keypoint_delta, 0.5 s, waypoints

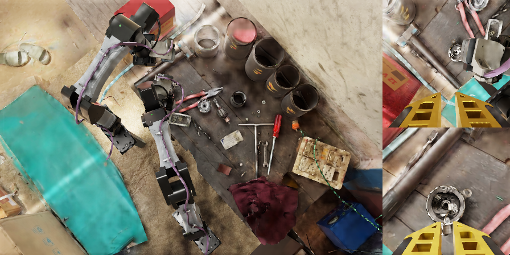R -105 1230 308, 15 78 61, 97 2 -26, 8. L -131 1058 377, 25 97 -3, -9 -1 -100, 11. Camera 1301, 0 99 13, 100 0 0

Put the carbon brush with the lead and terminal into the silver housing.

R496507514518500496502499499 L500500500501500504500500495
